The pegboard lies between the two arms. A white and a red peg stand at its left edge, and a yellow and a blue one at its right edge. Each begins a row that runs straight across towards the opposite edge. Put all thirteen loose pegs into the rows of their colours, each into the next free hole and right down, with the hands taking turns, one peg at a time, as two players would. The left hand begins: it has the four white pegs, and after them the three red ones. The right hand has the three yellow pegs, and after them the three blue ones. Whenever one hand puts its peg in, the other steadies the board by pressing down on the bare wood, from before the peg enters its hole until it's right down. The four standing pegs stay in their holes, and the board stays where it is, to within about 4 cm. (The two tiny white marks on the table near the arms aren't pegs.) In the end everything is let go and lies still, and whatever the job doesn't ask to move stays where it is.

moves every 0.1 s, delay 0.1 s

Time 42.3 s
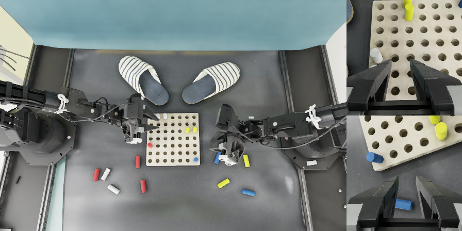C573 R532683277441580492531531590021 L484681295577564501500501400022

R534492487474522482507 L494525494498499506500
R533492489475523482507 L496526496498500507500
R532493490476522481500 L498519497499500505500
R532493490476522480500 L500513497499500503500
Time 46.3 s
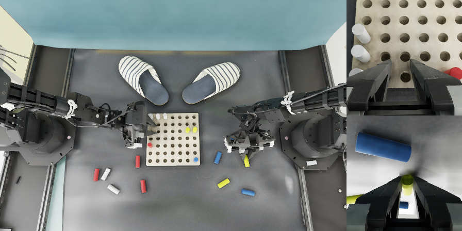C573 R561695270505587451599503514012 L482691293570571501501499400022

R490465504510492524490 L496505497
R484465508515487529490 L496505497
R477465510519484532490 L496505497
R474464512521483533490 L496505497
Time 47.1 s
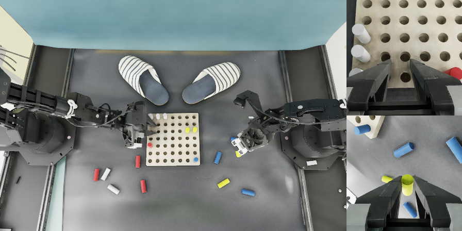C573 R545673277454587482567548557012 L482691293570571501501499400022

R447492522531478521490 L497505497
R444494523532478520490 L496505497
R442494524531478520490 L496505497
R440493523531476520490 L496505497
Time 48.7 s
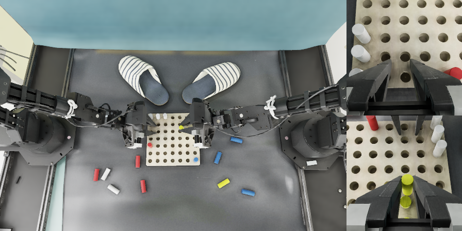C573 R504684293424564500499500600012 L482691293570571501501499400022

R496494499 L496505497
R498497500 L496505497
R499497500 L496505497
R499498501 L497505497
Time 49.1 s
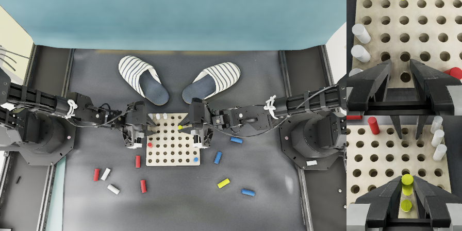C573 R503683293423563499499500600012 L482691293570571501501499400022

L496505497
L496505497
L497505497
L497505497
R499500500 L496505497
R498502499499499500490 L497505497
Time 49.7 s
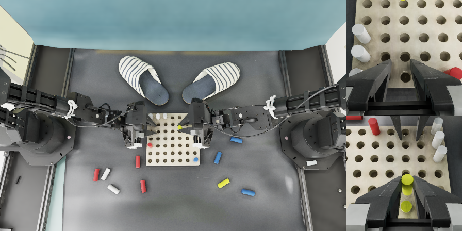C573 R503683293422563499499499600012 L482691293570571501501499400022

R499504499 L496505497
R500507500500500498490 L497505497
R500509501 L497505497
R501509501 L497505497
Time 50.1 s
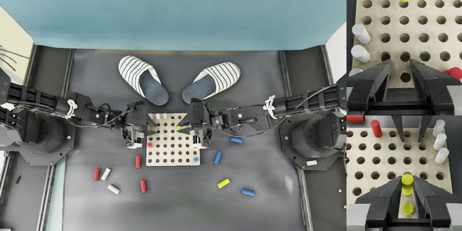C573 R502683292422563498498500600012 L482691293570571501501499400022

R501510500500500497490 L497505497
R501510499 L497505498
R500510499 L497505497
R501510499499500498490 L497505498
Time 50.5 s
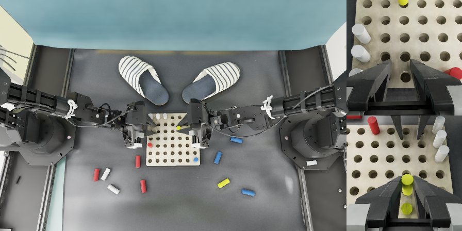C573 R502685292423564499498500600012 L482691293570571501501499400022

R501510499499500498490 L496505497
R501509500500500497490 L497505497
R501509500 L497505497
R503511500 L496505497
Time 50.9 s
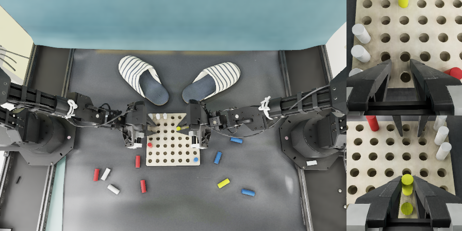C573 R502686292424565499498500600012 L482691293570571501501499400022

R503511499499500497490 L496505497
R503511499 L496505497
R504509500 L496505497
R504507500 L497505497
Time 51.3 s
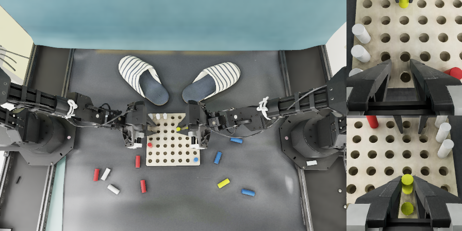C573 R502688292425566498498501600012 L482691293570571501501499400022

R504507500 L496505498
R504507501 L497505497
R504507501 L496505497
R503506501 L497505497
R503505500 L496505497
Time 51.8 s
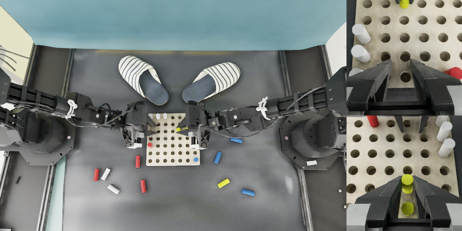C573 R502688292425566498498501600012 L482691293570571501501499400022

R503504501 L496505497
R503505500 L497505498
R503504501 L497505497
R501502501500500499514 L497505497
R500500499500500500511 L497505498
R499488500500500503508 L496505497
R498476499500500506500 L497505497
R503470494501500507500 L496485496499499498500
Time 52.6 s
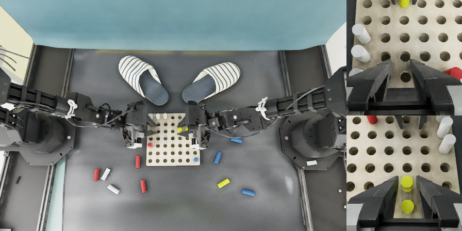C573 R503689292426567498498501600021 L482691293570571501501499400022

R506465488501500509500 L494465495498497493500
R513474479500499506500 L479463481488490500500
R516483472499498504500 L464473467478483510500
R519489471499498503500 L455489458473481519500
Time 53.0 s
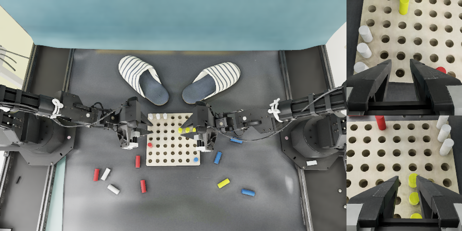C573 R506683289423564499499500600021 L478682290570572501511490401022

R519491470 L454496458472481522500
R513503479500500499500 L456500461471480525500
R507515487500501496500 L457500463472480527500
R503520495499502495500 L461498464473481527500
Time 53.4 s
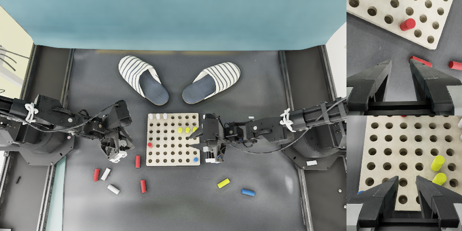C573 R513685280424565498498500600021 L460682276545588487546464418022

R501523497500501494500 L465495464474482527500
R499515497500499497500 L468495466476482529500
R497508496500498499500 L470495467477483531500
R497504497500499499500 L474500472481485530500
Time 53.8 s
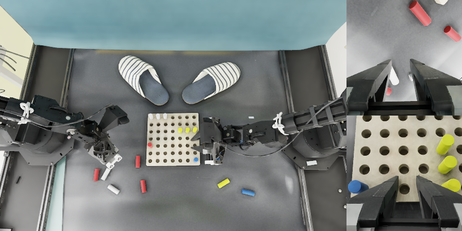C573 R514692280428570499499501600021 L447681264517592466575465444022

R501507497501499497500 L477503477484487528500
R503506498500499497500 L486510487490491523500
R503506498 L493516493495494518500
R503506498 L499512497498497511500
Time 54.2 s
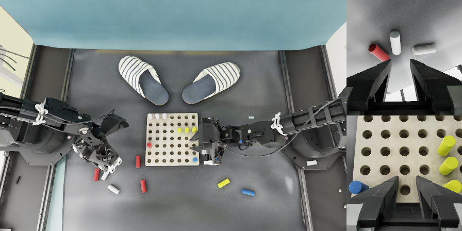C573 R514692280429570499499501600021 L441684258497589454588481456022

R503505498 L500505499499498505500
R503505498
R502505498
R502505498
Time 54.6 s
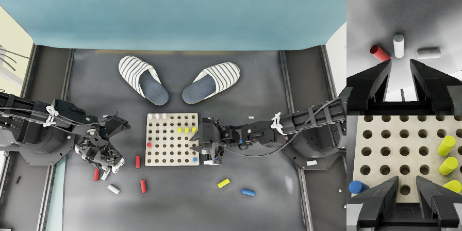C573 R514692280429570498499501600021 L441686258492588453589485458022

R503506498
R503505498
R503506498
R503505498
R503505498
R503505498 L501513498501501506500
R503506498 L501526496501502511500
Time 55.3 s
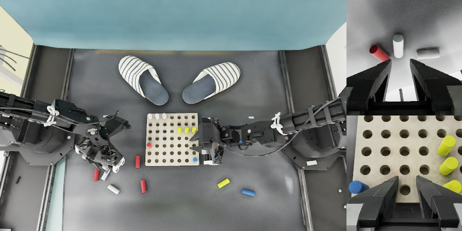C573 R514692280429570498499501600021 L441687258491588453590487459022

R503505498 L500528497501502512500
R503505498 L498525497501501510500
R503505498 L498514497501501506500
R503505498 L498506497
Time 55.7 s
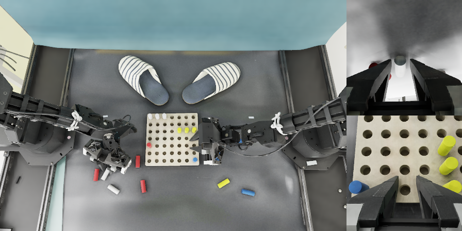C573 R514692280429570498499501600021 L442695258480586454591499459022

R503505498 L498501498
R503505498 L498500498
R504506498 L498500498
R503506498 L498500498
R503505498 L498500499500502500478
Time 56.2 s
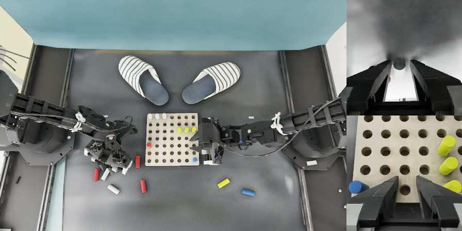C573 R514692280429570498499501600021 L442696257478586454591501458022

R503505498 L499500499500501500478
R503505498 L499500500500501500490
R503505498 L499500500500501500490
R503505498 L499500500500501500490
R503505498 L501486500500501493490
R503506498 L503472501500501486490
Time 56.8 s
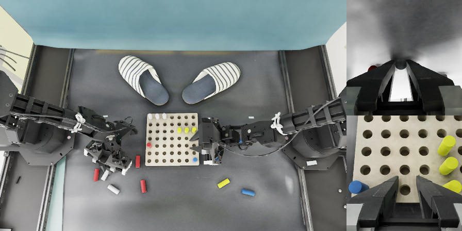C573 R514692280429570498499501600021 L442696257479586454590500457011

R503505498 L511464508504505475490
R503505498 L517464516509508468490
R503505498 L523464521513510464490
R503505498 L526464523515511463490
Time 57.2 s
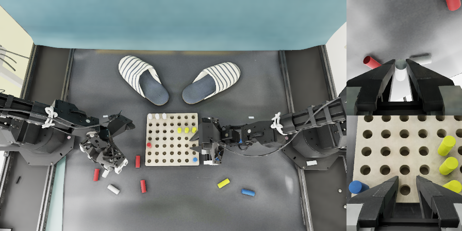C573 R514692280429570498499501600021 L447684260503592461584477451011

R503506498 L529466526517511464490
R503505498 L533468528519511465490
R503505498 L539479533523513469490
R503505498 L544490537527514472490
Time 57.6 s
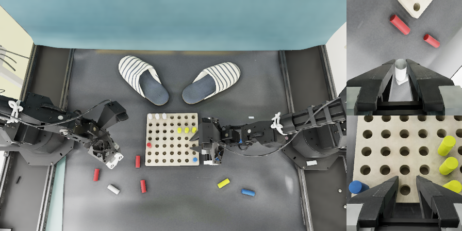C573 R514692280429570498499501600021 L459671270542589480558457431011

R503506498 L549497542529515474490
R503505498 L552500545530516476490
R503506498 L556500549530517477490
R503505498 L558499550529519478490
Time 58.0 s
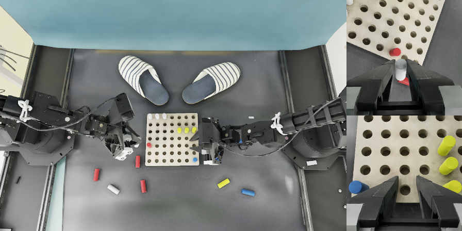C573 R514692280429570498499501600021 L474671282562579497535470411011

R503505498 L561496550526520479490
R503506498 L562495549524521479490
R503506498 L546509538516517488490
R503505498 L531524527509512496490
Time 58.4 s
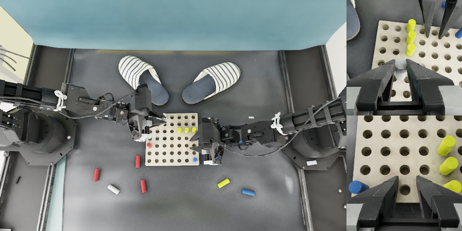C573 R514692280429570498499501600021 L495673300579561502505496400011

R503505498 L517527516503506501490
R503505498 L510523511501502503490
R503505498 L506511508
R503505498 L504501507
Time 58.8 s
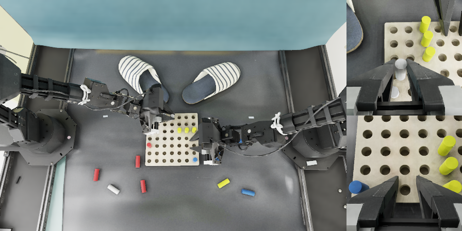C573 R514692280429570498499501600021 L498683303576565499499499400011

R503506498 L503496505
R503505498 L503494505
R503505498 L503494505
R503506498 L503494505
R503506498 L502496505
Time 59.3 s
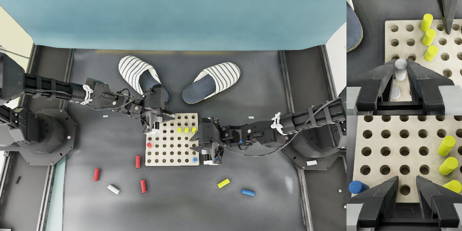C573 R514692280429570498499501600021 L499683303576565499500500400011

R503505498 L502496503
R503505498 L501497501
R503505498 L501498500
R503505498 L501498500
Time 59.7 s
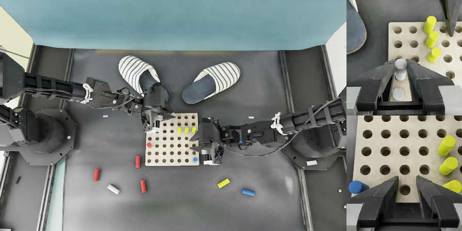C573 R514692280429570498499501600021 L499682304577564500500499400011

R503506498 L501498499
R503505498
R503506498
R503506498 L500499502
R503505498 L499500503
R503505498 L499502503
R503506498 L499504502499499501490
R503505498 L499506501
R503505498 L499508501
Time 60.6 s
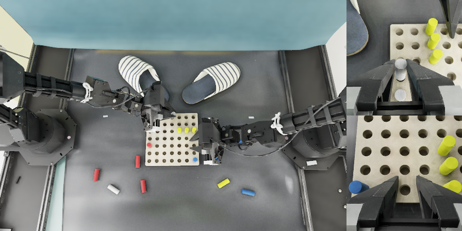C573 R514692280429570498499501600021 L499682305577564500500499400011

R503505498 L499510501500500502490
R503505498 L499511501500500503490
R503506498 L500510500
R503506498 L500511500
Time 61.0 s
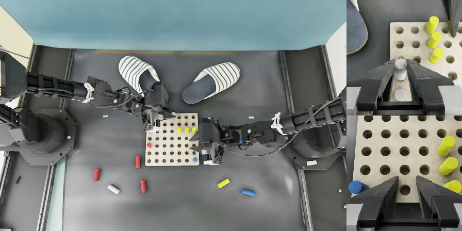C573 R514692280429570498499501600021 L499683305577564500501499400011

R503506498 L498511500499500503490
R503505498 L498511500499500503490
R503505498 L498511500
R502505498 L498511501
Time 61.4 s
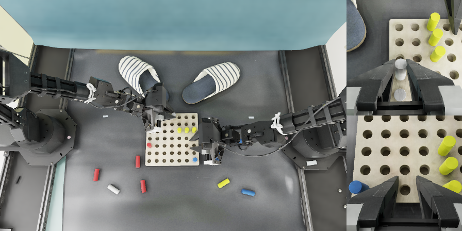C573 R514692280429570498499501600021 L499685305575566499501498400011

R503505498 L498511500500500503490
R503505498 L497510500500500503490
R503505498 L497509500
R503505498 L498507500
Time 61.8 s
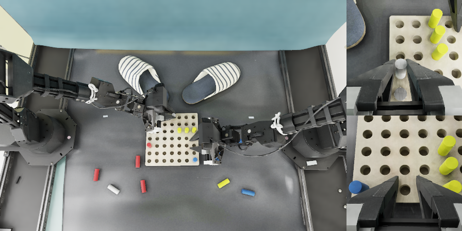C573 R514692280429570498499501600021 L499687305575566499501498400011

R503506498 L497507500
R503505498 L497506500
R503505498 L497507500
R503506498 L498505500
R503506498 L497505500
R503506498 L498504500
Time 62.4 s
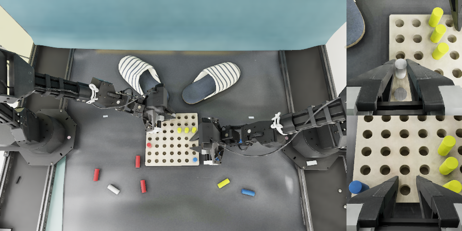C573 R514692280429570498499501600021 L499687305574567499501498400011

R503505498 L498504500
R503505498 L498504500
R503506498 L499501500500500500514
R503505498 L500498500500500500512
R503505498 L500487500501500497509
R503505498 L501474500501500494500
R502486497500499502500 L492470493501500493500
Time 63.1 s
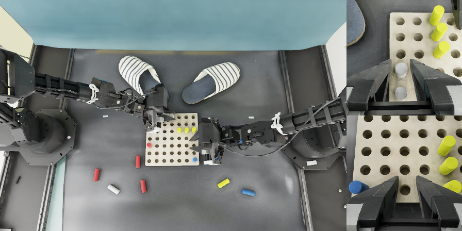C573 R514692280429570498499501600021 L499686305575566500501498400022

R501467497499499505500 L482472486501500493500
R509464484499494496500 L474482479500501496500
R516468472499489487500 L472489473499501497500
R520479462501485477500 L470493471500502498500
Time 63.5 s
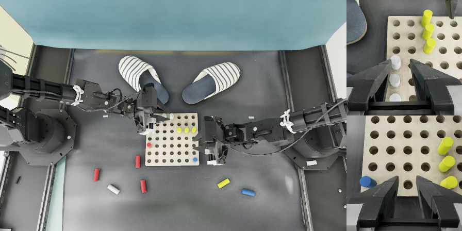C573 R517686278433574495496503600021 L493681302577563501502499400022

R520485460502484473500 L469494471
R520488461505483470507 L475506478500501501500
R520488462507483469507 L482518484499500504500
R520492463510483468500 L489525491499500506500
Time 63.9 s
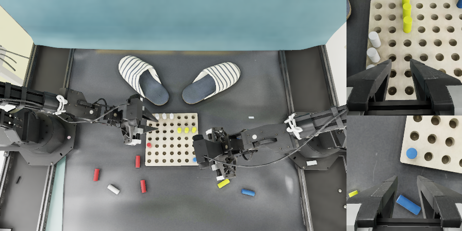C573 R527683263471595489476504597027 L483682294576565501501500400022

R520494464511483468500 L494528494499500507500
R519493466513484468500 L496522496500501506500
R518493468515485469500 L499515496500502503500
R516496472515487473500 L498509496500502503500
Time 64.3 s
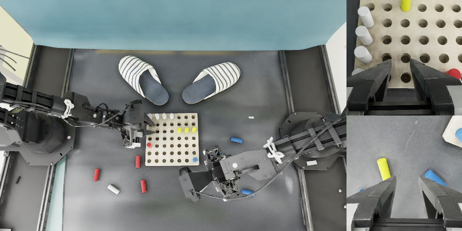C573 R535683254509600500461503592027 L481690293571570501503499400022

R513498475514488476500 L497507497500501503500
R507505483510492483500 L497505498
R503511490506496489500 L497505498
R498506495502498496500 L496505498
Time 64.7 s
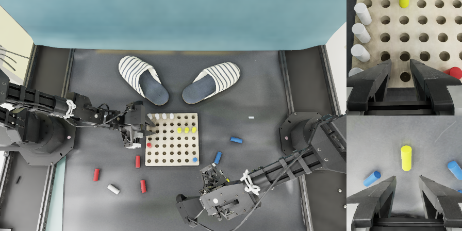C573 R541687247537591519451502587027 L481691293570571500502499400022

R497499496 L497505497
R497494496 L497506497
R497494496 L497505498
R497494496 L497505497
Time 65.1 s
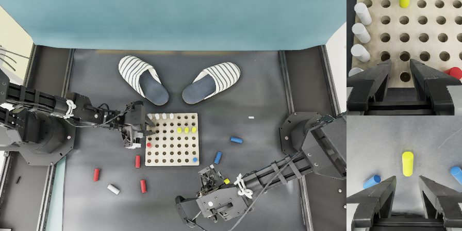C573 R540688247538590520451502587027 L481691293570571500502499400022

R497494496 L497505498
R498494496 L497505498
R499496497 L497505497
R499496498 L497505498
R498496499 L497505498
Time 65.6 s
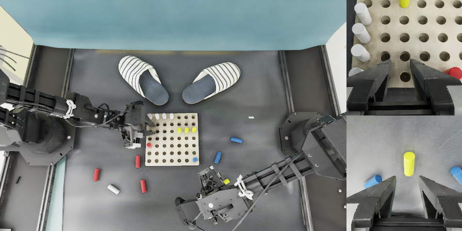C573 R540688246538590520450502587027 L481691293570571500502499400022

R499497500 L496505498
R500498500 L496505498
R500498500 L497505497
R500510502501500498500 L497505498
R501522504503499494500 L497505498
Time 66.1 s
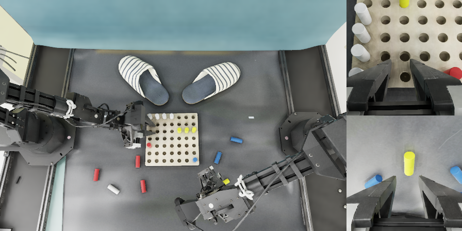C573 R540687246538591520450502587027 L481691293570571500502499400022

R501529503504499493500 L496505498
R502531503504500493500 L497505497
R501521502503500495500 L497505498
R501513502502501497500 L497505498
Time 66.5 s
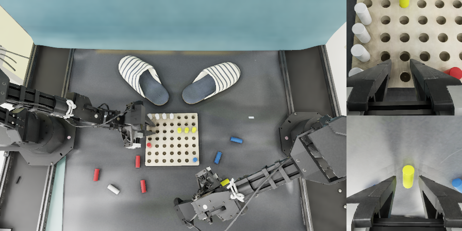C573 R540694246542588523449502586027 L481691293570571500502499400022

R501509502 L497505498
R502508502 L497505498
R501508502 L496505498
R502508502 L497506498
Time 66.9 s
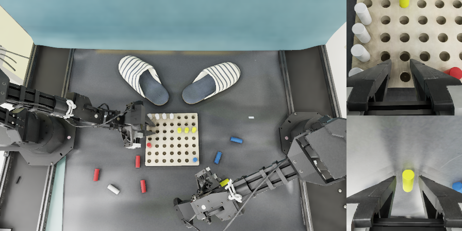C573 R540695246543587524449502586027 L481691293570571500502499400022

R501505502 L497505498
R500503502 L496505497
R500502501500500499472 L497505498
R500501501500500499472 L497505498
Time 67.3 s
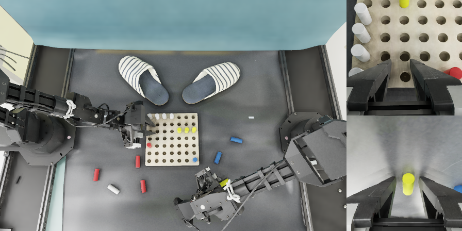C573 R540696247544587524449501586015 L481691293570571500502499400022

R501501500500500500485 L497505498
R501501499500500500489 L497505498
R501501500500500500489 L497505498
R501501499500500500489 L497505497
R501485500498500503490 L497505498
R501468500496500507490 L497505498
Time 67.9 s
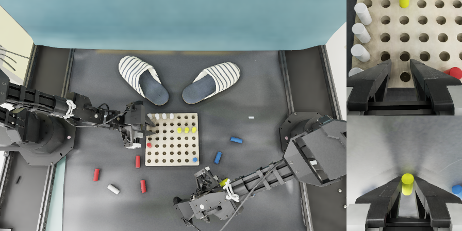C573 R540696247544587524449501586012 L481691293570571500502499400022

R493448506493502519490 L497505498
R486436512490504530490 L496505498
R478438521489508538490 L497505498
R473446529490510541490 L497505498
